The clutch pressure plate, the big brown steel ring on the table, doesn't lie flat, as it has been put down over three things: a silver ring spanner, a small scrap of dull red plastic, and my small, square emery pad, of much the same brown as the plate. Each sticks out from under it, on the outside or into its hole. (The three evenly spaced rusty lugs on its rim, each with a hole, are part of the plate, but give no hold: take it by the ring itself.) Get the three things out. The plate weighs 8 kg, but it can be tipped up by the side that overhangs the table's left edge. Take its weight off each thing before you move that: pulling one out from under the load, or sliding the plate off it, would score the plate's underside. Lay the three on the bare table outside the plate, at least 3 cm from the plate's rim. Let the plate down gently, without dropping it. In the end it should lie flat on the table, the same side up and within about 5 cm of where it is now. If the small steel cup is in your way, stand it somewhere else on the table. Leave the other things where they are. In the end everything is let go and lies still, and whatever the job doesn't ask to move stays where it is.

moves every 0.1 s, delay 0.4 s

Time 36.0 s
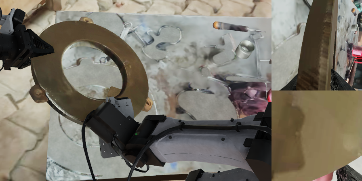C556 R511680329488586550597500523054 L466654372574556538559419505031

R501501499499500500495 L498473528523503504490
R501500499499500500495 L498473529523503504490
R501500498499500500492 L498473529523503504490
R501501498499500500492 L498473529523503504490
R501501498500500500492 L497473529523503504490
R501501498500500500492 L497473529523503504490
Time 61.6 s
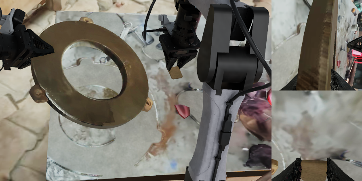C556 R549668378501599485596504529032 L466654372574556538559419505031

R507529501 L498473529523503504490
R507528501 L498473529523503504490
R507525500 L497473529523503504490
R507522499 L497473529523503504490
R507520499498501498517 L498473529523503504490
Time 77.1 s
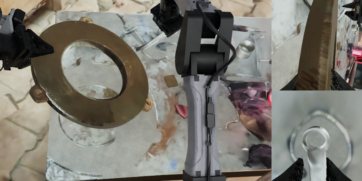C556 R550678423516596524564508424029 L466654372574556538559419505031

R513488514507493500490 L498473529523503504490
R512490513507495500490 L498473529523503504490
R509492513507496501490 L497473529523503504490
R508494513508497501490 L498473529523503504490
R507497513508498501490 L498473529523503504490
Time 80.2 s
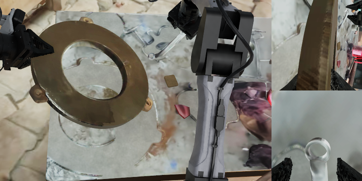C556 R562678424514594530573511433055 L466654372574556538559419505031

R502442474 L495501518519506491490
R502458479 L496501515518505490490
R502477484 L497501513517505489490
R502492489497500500500 L498502512516505489490
R502496492497500500500 L498502510516506488490
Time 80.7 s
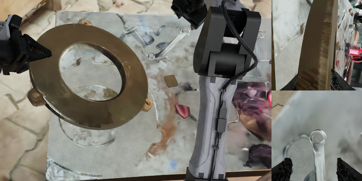C556 R562662422514594531573511433055 L465659372578550538553415505031

R502495494 L499502508515506488490
R502495495 L500503507515506487490
R502495498 L500503504514506487490
R502496499 L501503503514506486490
R501496501 L502503501514507486490
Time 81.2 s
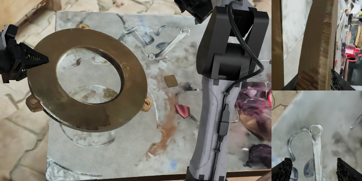C556 R562655418513594531573511433055 L463665371582542539544411504031

R500496501 L502504500513507486490
R500496502 L503504498513507486490
R500497501 L504504496513507486490
R500497501 L504502495513507487490
R500498501 L505500495512507488490
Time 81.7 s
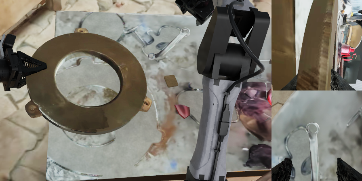C556 R563655417514595529573510433055 L462671371585535539537407503031

L505497495512507490490
L506496494512507491490
L506495494512507491490
L506495493512507492490
L506495493512507492490
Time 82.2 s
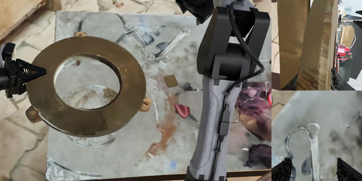C556 R563654417514595529573510433055 L461677371588526539528404502031

L506495493512507492490
L505502491507505494490
L505508489501503495490
L504514487497501497490
L504519486493500497490
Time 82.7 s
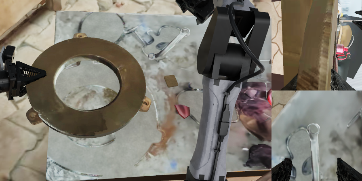C556 R563654418514595530573511433055 L461679371589523540525403502031

L504522485491499498490
L504522485491499498490
L504525484488499499490
L503528483486498499490
L503531482484497499490
L503534482482496500490
L502537481480495500490
L502537481480495500490
L501537481480495500490
L502537481480495500490
L502537481480495500490
L502537481480495500490
L502537481480495500490
L501536481480495500490
L501535482481495500490
L501535482481495501490
L502534482481496501490
L501534482481496501490
L501534482481496501490
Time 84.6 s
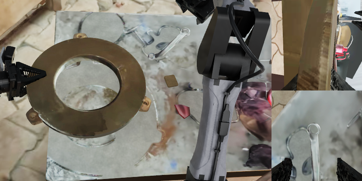C556 R563654418514594530573511433055 L461680371589523540524403502031

L501534482481496501490
L501539482479495501540
L500543481478495501540
L500543481477495501540
L500545479475495501512
L497546476475495501506
L493546474475495501500
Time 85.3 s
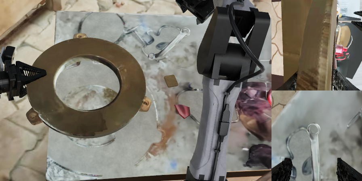C556 R563654418514594530573511433055 L461679371589522540524403501052

L486546471475495501500
L480546467474495501500
L478544465474496501500
L480541464474498500500
L485536463476500499500
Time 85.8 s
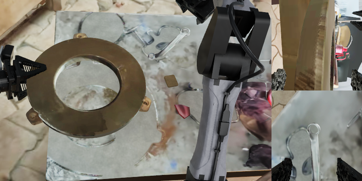C556 R563654418514594530573511433055 L460679371589522541524403499079

L488532462477501498500
L493524463480502497500
L496518465483503496500
L498511468486505495500
L498505471488505495500
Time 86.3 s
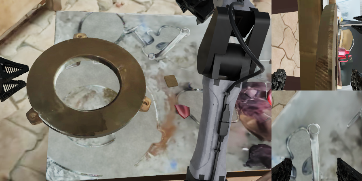C556 R563654418514594530573511433055 L448680371586523545527404497079

L503511470484504494500
L509520467478503493500
L514527466474502492500
L513528469473502493500
L512529471473502494500
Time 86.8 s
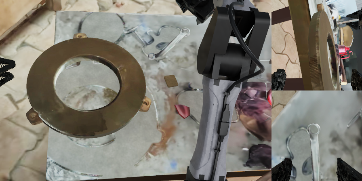C556 R563654418514594530573511433055 L441674371587520546530406483079

L512529471473501494500
L511529473473501494500
L510527475474501494500
L509521477477501495500
L507512481481501495500
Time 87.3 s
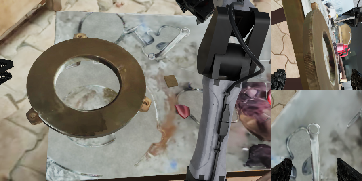C556 R563654418514594530573511433055 L441672369588517545529407479079

L506503486486500496500
L505500489489500496500
L504499491491500496500
L504498493493500496500
L503498495495500497500
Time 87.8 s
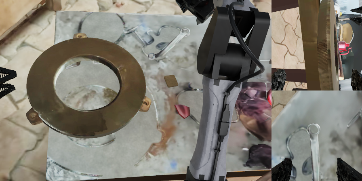C556 R563654418514594530573511433055 L442679365589522541527404492079

L502499497497500498500
hold
hold
hold
hold
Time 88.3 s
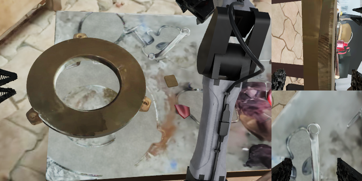C556 R563654418514594530573511433055 L443679363589523539525403500079

hold
hold
hold
hold
hold
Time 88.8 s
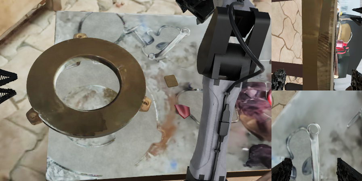C556 R563654418514594530573511433055 L443679363589523539524403501079

hold
hold
hold
hold
hold
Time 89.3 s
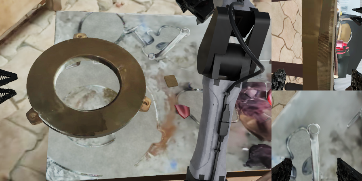C556 R563654418514594530573511433055 L443679363589523539524403501079

done
